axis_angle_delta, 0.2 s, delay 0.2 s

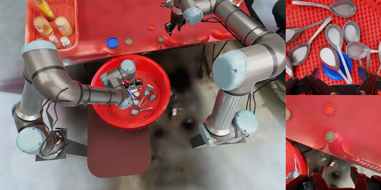R 573 -248 165, 0 -1 -100, 43 -91 1, 58. L 335 35 -96, -2 0 -100, -19 98 1, 87. Camera -151 -7 1116, 34 -2 -94, -9 -100 -1

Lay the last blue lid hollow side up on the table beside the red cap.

right position: 0.0 0.0 0.0; gripper: 5.9
left position: -0.6 -0.1 -2.1; rotation: 0.13 0.99 -0.01 1.8; gripper: 8.6
